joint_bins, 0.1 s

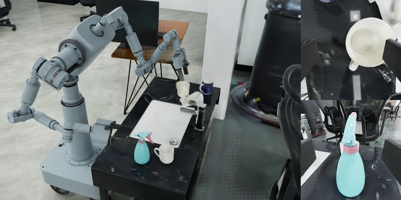R joints 102 -86 -64 -121 84 38 -69, 404 -377 166, 95 27 -13, 27 -96 -1, 88. L joints -155 -94 111 -121 0 131 -18, 502 349 137, 27 -1 -96, -5 -100 -1, 88. Camera 922 -1472 1206, -28 78 -56, 94 34 0

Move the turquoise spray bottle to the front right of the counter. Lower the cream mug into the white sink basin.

128 128 128 128 128 128 127 254 129 128 128 127 128 127 129 254
